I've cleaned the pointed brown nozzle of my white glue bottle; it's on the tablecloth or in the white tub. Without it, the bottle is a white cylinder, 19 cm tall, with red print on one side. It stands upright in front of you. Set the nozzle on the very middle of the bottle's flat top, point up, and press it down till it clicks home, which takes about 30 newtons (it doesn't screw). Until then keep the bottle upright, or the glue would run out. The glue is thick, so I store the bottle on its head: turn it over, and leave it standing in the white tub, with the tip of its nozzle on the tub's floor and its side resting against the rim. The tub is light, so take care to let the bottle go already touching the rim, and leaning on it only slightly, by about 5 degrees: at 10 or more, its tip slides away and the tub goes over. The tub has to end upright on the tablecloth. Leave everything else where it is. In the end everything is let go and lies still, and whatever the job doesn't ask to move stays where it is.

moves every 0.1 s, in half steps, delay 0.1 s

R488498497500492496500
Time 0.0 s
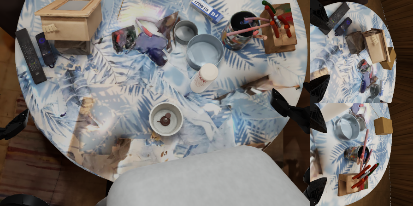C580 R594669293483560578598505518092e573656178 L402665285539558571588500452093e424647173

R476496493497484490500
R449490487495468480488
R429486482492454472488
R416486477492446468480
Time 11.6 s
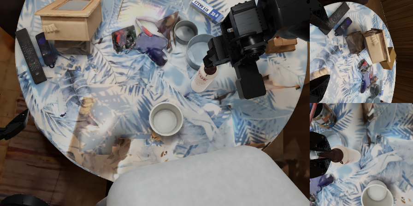C580 R541667308499600508403501477011e607587262 L402665285539558571588500452093e424647173

R500506498500500500540
R500504498500500500540
R500506498498500500540
R500506498498500500540
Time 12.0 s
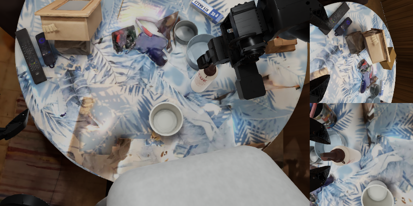C580 R541667308499600509403501477053e607587262 L402665285539558571588500452093e424647173

R500506498500500500529
R500504498500500500516
R500502498498500500505
hold
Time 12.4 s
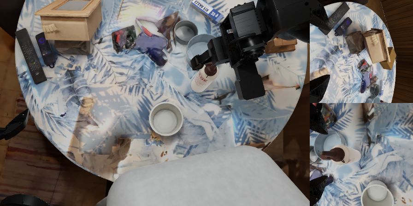C580 R541668308499600508403501477087e607588262 L402665285539558571588500452093e424647173

hold
hold
hold
R500500500506496502500
R500500500510492505500
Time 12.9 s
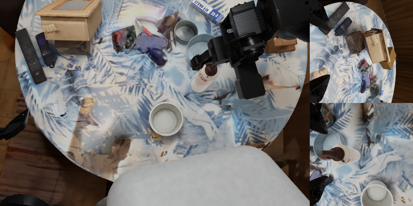C580 R541668308499600509403501477088e608588261 L402665285539558571588500452093e424647173

R498502500521484513500
R498502502531478518500
R498502496535474522500
R498502494535472524500
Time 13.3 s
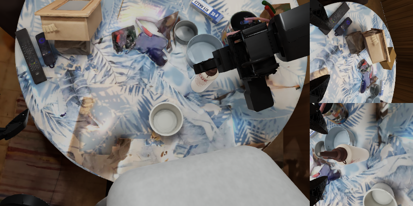C580 R541668309487596526407497464088e616590253 L402665285539558571588500452093e424647173

R500504492535472524500
R500504494535472522500
R498508492535474522500
R498512492534474524500
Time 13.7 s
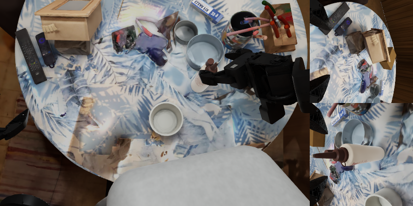C580 R540668310464581546417495444088e628595236 L402665285539558571588500452093e424647173

R497522486530474526500
R499530486530474526500
R499540482526474529500
R503548486524474529500
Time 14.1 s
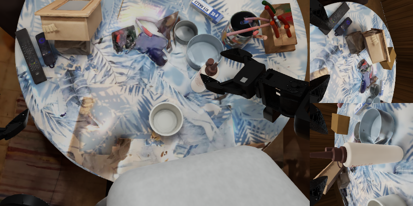C580 R538670310438557554432496427088e634598221 L402665285539558571588500452093e424647173

R503554490522476529500
R501560490520476531500
R498566492520474531500e462596528
R498572494520474531500e440616536
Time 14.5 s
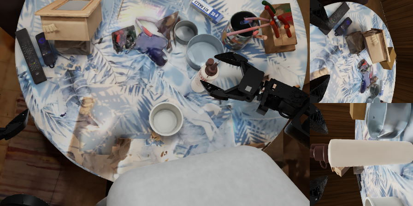C580 R536675309420533550447497415088e632606220 L402665285539558571588500452093e424647173

R500564498516480529500
R500558500514482525500
R502540504509488515500
R502530504504494508500
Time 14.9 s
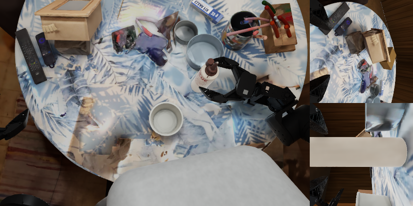C580 R535686307406505535465499406088e618629228 L402665285539558571588500452093e424647173

R504510504
R502506504
hold
hold
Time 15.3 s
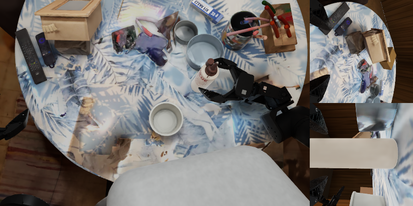C580 R535689308406503533467500406088e612634229 L402665285539558571588500452093e424647173

hold
hold
R500500500500502500460
R500500500500502500460
R500500498500500500460
